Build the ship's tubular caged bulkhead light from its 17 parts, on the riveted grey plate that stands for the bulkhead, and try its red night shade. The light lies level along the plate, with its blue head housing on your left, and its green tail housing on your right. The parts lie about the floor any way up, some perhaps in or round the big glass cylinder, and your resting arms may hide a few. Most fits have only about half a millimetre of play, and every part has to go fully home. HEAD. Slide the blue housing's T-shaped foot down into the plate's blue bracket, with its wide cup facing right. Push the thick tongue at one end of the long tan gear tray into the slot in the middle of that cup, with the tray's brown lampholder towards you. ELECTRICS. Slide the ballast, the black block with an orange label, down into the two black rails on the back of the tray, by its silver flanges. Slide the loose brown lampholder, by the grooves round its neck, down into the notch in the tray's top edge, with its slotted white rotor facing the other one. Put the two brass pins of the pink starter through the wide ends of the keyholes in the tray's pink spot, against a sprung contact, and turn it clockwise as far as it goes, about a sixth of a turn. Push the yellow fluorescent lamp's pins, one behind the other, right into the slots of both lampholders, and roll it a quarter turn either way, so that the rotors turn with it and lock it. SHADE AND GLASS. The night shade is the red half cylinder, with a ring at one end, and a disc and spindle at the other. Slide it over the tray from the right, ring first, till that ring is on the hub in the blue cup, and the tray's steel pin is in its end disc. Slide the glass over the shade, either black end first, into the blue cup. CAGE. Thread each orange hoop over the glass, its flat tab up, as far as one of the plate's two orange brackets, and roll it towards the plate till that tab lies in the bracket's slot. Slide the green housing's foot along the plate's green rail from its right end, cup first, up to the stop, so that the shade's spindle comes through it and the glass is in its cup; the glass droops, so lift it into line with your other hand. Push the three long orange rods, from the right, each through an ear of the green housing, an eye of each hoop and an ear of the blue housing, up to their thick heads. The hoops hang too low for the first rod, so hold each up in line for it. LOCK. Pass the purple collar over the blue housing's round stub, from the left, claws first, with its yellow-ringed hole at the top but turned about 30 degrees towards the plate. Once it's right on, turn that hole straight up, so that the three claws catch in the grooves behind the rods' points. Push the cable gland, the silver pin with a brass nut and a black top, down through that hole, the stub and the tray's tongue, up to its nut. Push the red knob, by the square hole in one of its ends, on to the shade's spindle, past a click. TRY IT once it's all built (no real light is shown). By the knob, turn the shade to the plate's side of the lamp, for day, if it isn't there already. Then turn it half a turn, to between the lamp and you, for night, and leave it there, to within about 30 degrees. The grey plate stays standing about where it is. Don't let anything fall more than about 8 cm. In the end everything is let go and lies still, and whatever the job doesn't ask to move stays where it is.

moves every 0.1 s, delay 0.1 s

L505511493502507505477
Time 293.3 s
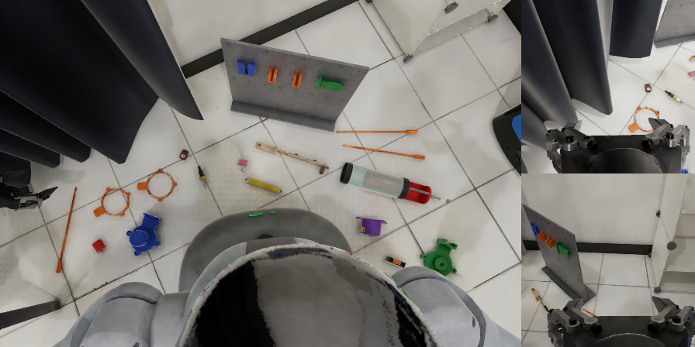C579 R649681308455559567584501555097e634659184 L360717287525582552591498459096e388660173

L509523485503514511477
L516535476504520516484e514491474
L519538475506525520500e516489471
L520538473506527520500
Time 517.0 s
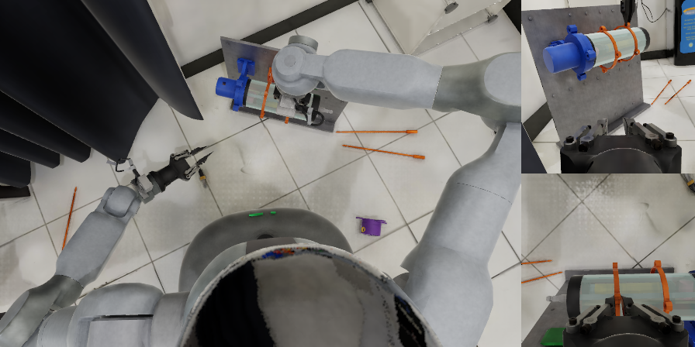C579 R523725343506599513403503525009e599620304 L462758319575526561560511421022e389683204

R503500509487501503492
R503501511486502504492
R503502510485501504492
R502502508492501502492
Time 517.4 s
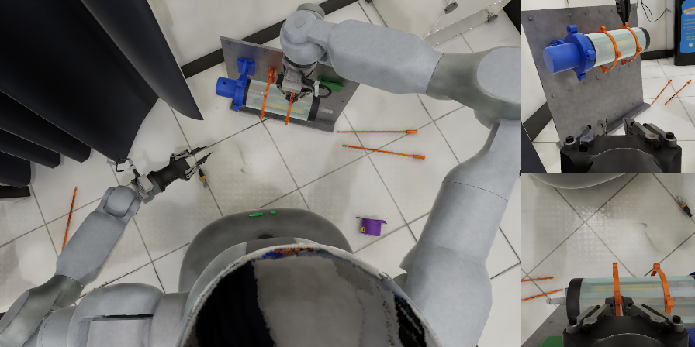C579 R524724346501599489403503523009e596620306 L462758319575526561560511421022e389683204

R501502506e496498502
Re499496500
hold
hold
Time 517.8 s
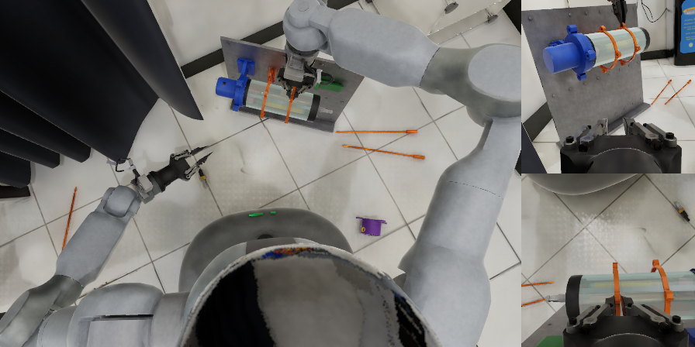C579 R524724347501599488403503524009e594621306 L462758319575526561560511421022e389683204

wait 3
R501501499500500500516
R501501499500500500516
R501500499500500500513
hold
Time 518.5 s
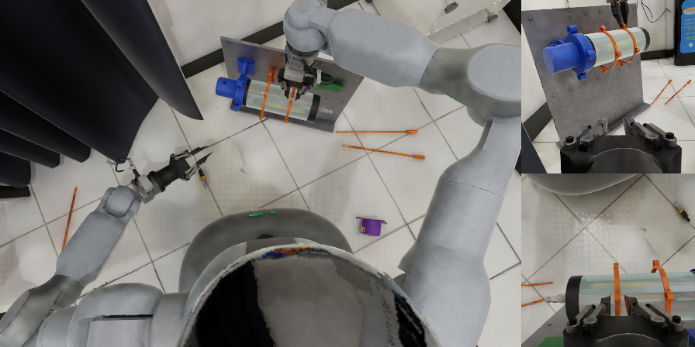C579 R524725347501599488403503524021e594621306 L462758319575526561560511421022e389683204

hold
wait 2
R500484502
R500469504
R508459498502501505500
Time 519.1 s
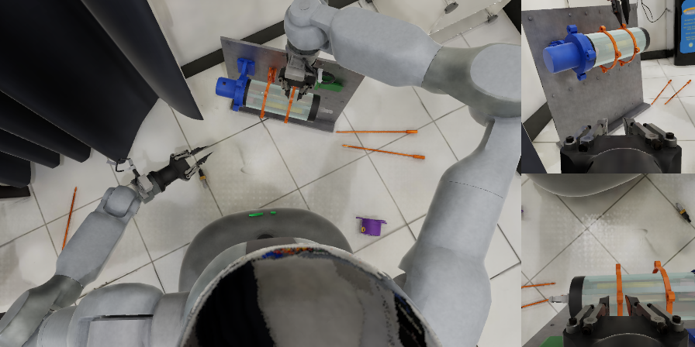C579 R524721347501599488403504525023e596619305 L462758319575526561560511421022e389683204

R518460489502501508500
R535485473503503512540e562489458
R542509463505504515540e574506443
R553527453503505513536
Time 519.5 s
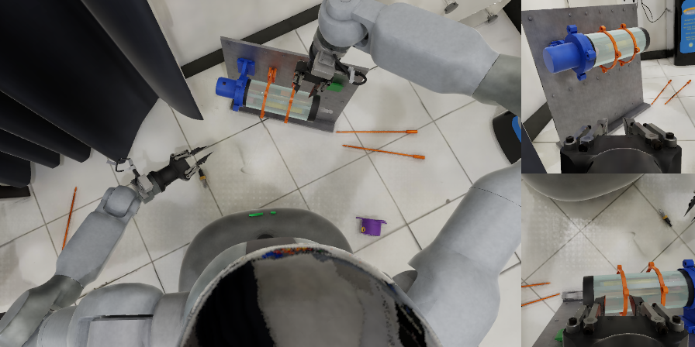C579 R533711342486599493404489526044e613614294 L462758319575526561560511421022e389683204

R549528453503505513517
R547528454503505511507
R546529455503506510500
R546529456503507509500e534525417
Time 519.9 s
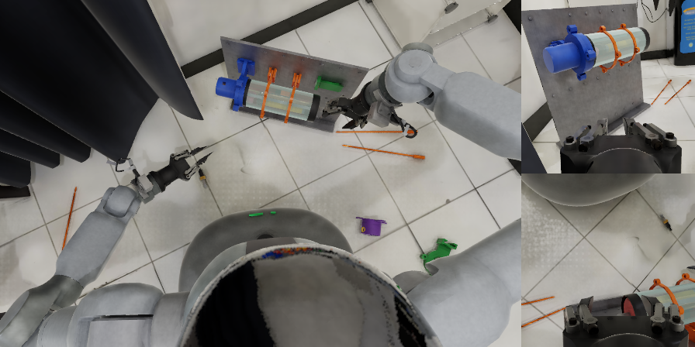C579 R553722326469595501409471530069e639623266 L462758319575526561560511421022e389683204

R547530455503507508500e524520416
R546527459504507507500
R546528459503508506500
R547530457503508504500
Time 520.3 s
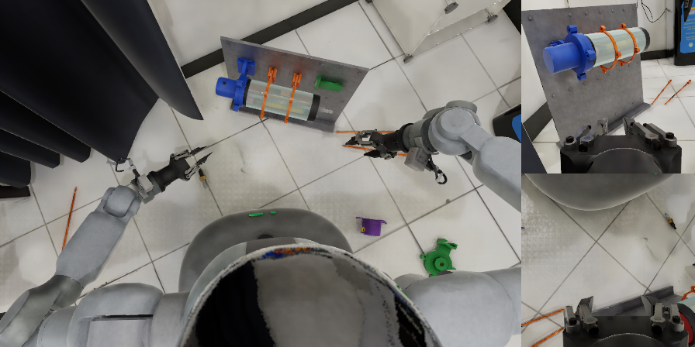C579 R572734311459591510416459535069e649630235 L462758319575526561560511421022e389683204

R547530457503508503500
R547530457502508502500
R549531458502508501500e494484465
R549531458501507499500e494480476
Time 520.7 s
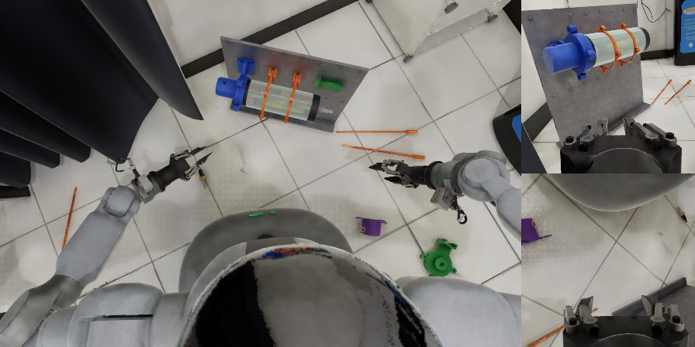C579 R591746295457588519421453540069e649628213 L462758319575526561560511421022e389683204

R551530461502506496500
R550529463502506495500
R550532457500506495500
R550531459500505493500e500489503
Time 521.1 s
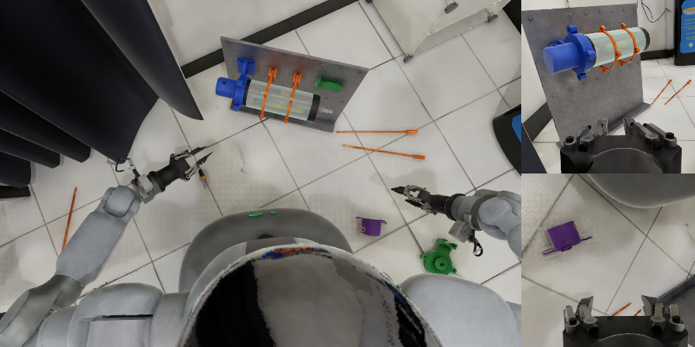C579 R613759280463589527423454544069e647622206 L462758319575526561560511421022e389683204

R550532458500505492500e502490510
R547531460499503491500
R547532459498502490500
R547532460497501488500
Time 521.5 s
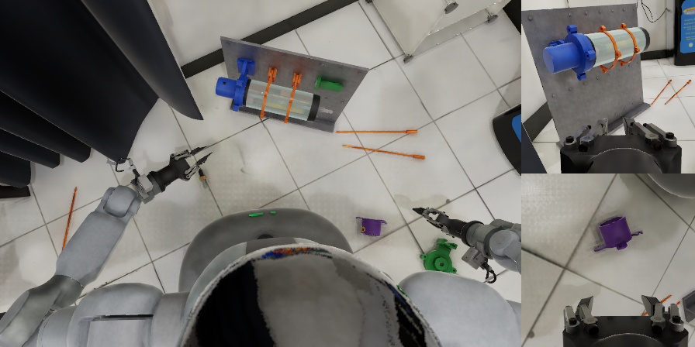C579 R631770267475592530420463547069e648620208 L462758319575526561560511421022e389683204

R547533459496500487500
R546533461496498486500e507510536
R546533460495498485500e507514544
R539530466494496486500
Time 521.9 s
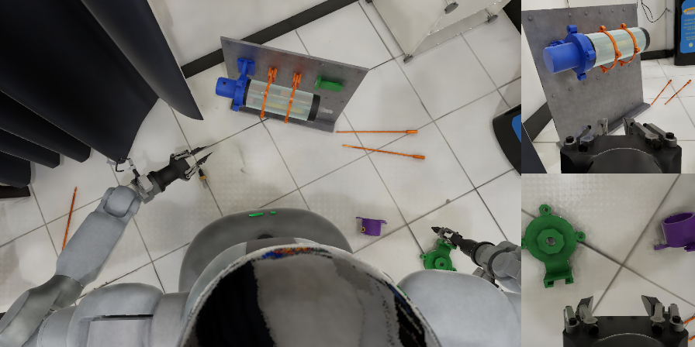C579 R654783251497596528414484548069e649624220 L462758319575526561560511421022e389683204

R535528470494495487500
R528522476495496490500
R521518480495497492500
R511510490497498495500
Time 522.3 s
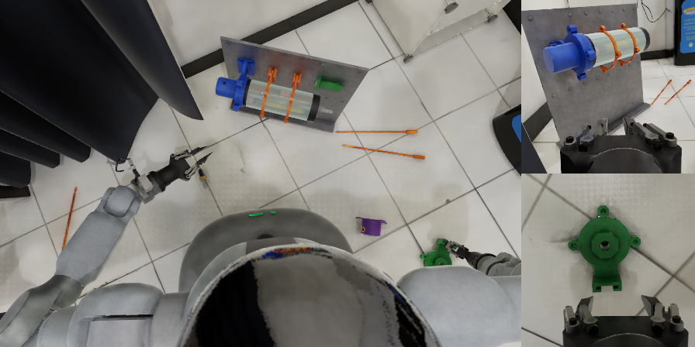C579 R666791243510597523411499545069e650630232 L462758319575526561560511421022e389683204

R501504496
R500501499
hold
hold
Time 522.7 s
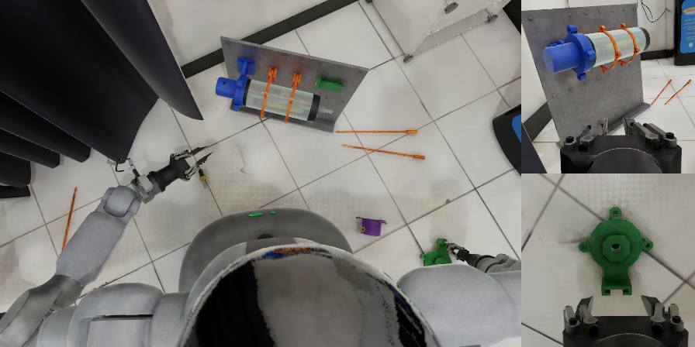C579 R667793241513597522410502544069e649634236 L462758319575526561560511421022e389683204

R500514502
R501526505
R499534508
R501535509
R501529510
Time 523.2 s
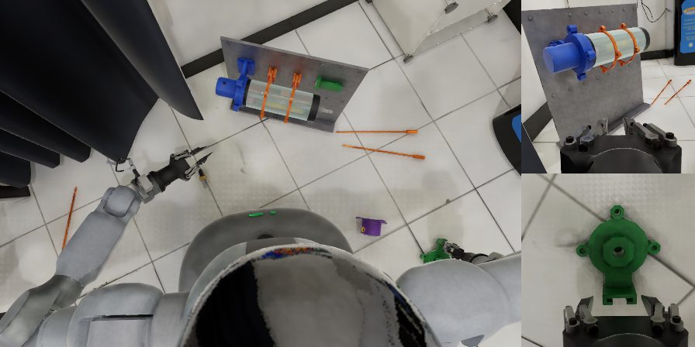C579 R669803242513597521411503545069e646644245 L462758319575526561560511421022e389683204

R500522511
R500515508e496515501
R500512505e497510498
R500506505500500501460
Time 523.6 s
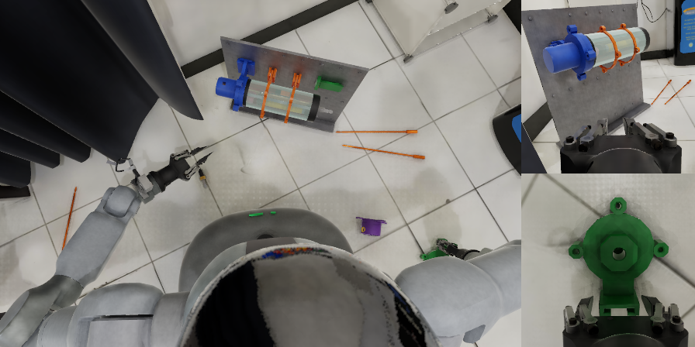C579 R669811244513597521410503544069e643653249 L462758319575526561560511421022e389683204

R499503504500500501460
R500501503500500500460
R499500503500500500460
R499500502500500500460
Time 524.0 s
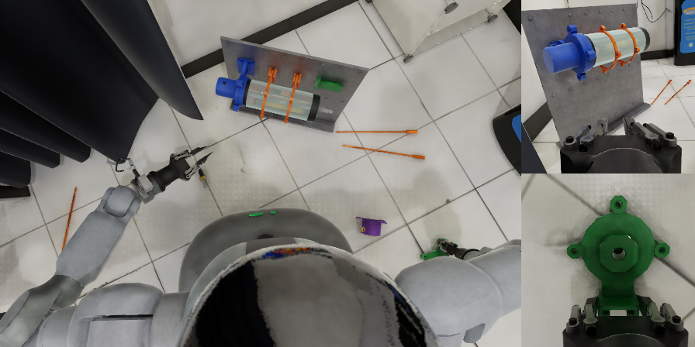C579 R669812245512597520410502544054e643654249 L462758319575526561560511421022e389683204

R500501502501500500460
R500501502
R499501502
R499500502
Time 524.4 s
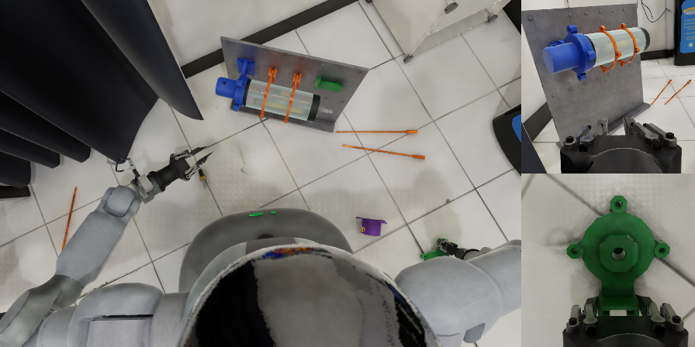C579 R669812245512597521410502543054e643653249 L462758319575526561560511421022e389683204

R499500502
R500501502
R500500502
R499500502
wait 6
R500486502 L512489496501505504540
R500472502 L523478493502511508540
R494459510501501505490 L540464495505517513540
R485453519502501509490 L551458495506521518540
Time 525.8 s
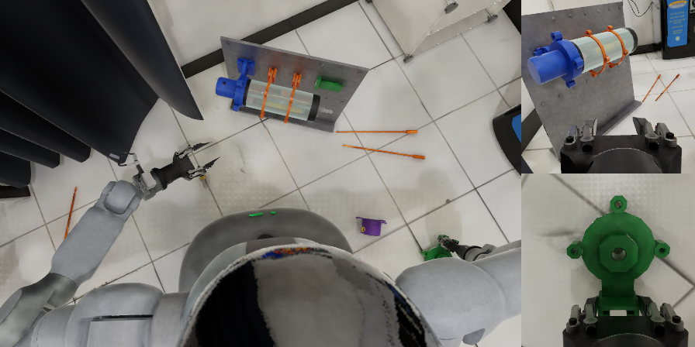C579 R667805248510597522409500542054e646646246 L468753318578533553550517415058e387680206

R478455535506501512490 L560455500509521520532
R473460540507501515490 L562459505512519521518e511516535
R471464547508500516490 L566465511515516520506e523528541
R471465550508500517490 L567468517517513520500
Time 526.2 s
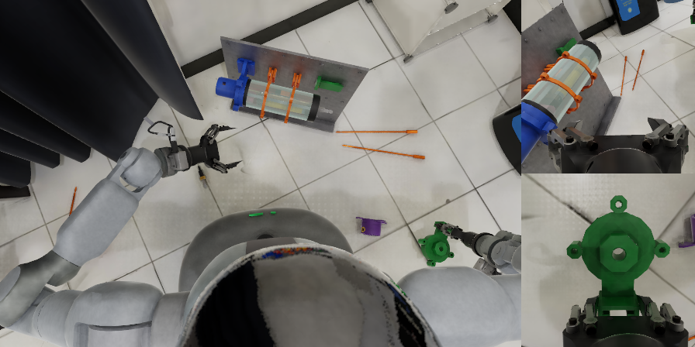C579 R655789261490596527411480540054e650630232 L490739321575555537517538409095e387682220

R469467550508500517490 L565476522518509520500
R470469552509499517490 L564481525520506519500
R469470551508499518490 L556491524518503515500
R469472551508498518490 L549496524517502512500e546520534
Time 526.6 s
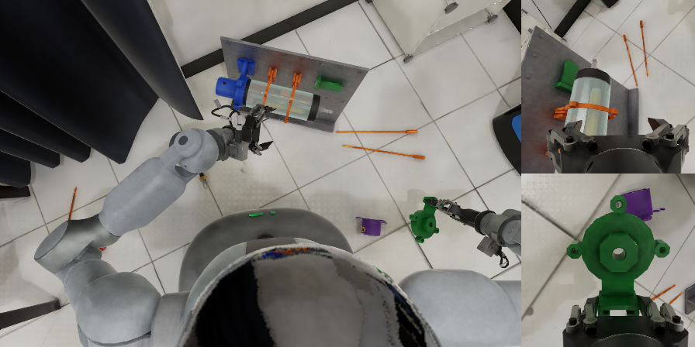C579 R639774283462585536421449535054e650629229 L517729334559565548490565424095e403693243

R466472552508498518490 L533505522513500509500e540519519
R465474551507498518490 L526506517509499506500
R464474552508498518490 L510506511504498503500
R464475551508498518490e496521524 L504502502e510508495
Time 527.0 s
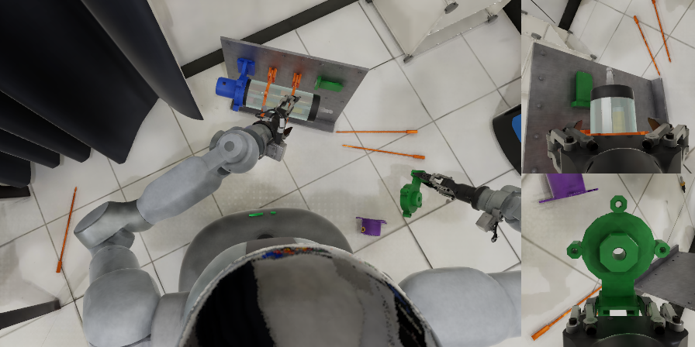C579 R626764301442569543436429528054e649633237 L527730341552563557484573434095e415699251

R463477548507497518490e495525523 L498502501e508509490
R464473555509498518490
R462473557509499518490
R461477550507498517490
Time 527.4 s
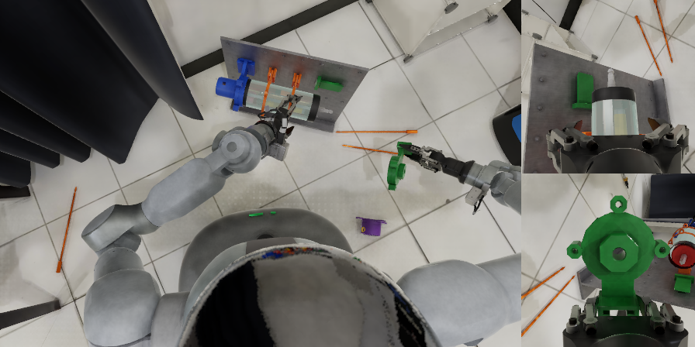C579 R610754321425546547457412518054e646642248 L528730342552563557484573434095e418701250

R460478548506497517490 Le509509490
R459478549507498517490 Le511510488
R458479548507498516490
R457480546506498515490
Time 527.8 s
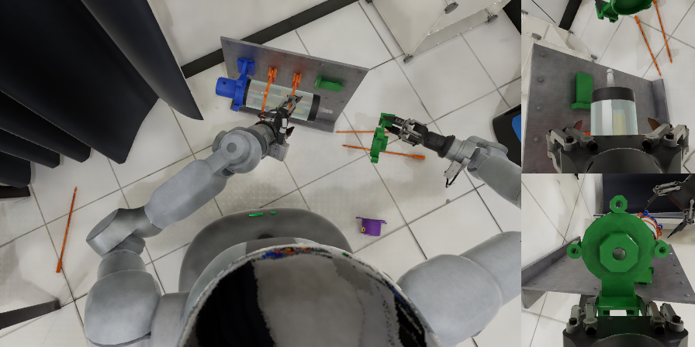C579 R593745340415522547480402509054e639653260 L528731342552563557484573434095e420703247

R462483540505499512490e479528520
R466487533504499510490e481525514 Le511509489
R473490524503500507490 Le512510488
R476493517502500504490
